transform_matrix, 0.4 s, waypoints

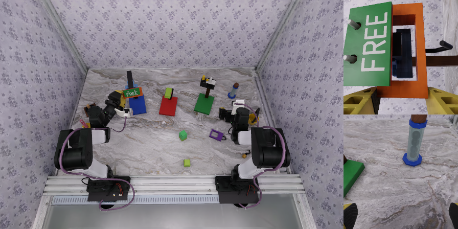R 379 -331 70, 89 -9 -45, -8 -100 4, 93. L 394 249 189, 89 -46 1, 2 3 -100, 45. Camera -169 -1 957, 50 0 -86, 0 -100 -1
right matrix: 0.448 -0.082 0.890 0.379 -0.005 -0.996 -0.090 -0.331 0.894 0.036 -0.446 0.070; gripper: 0.093
left matrix: -0.458 0.022 0.889 0.394 -0.888 0.030 -0.458 0.249 -0.037 -0.999 0.006 0.189; gripper: 0.045

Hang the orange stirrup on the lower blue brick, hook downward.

right matrix: 0.446 -0.084 0.891 0.379 -0.006 -0.996 -0.091 -0.331 0.895 0.035 -0.445 0.070
left matrix: -0.459 -0.002 0.889 0.401 -0.888 0.030 -0.459 0.250 -0.026 -1.000 -0.016 0.188; gripper: 0.033
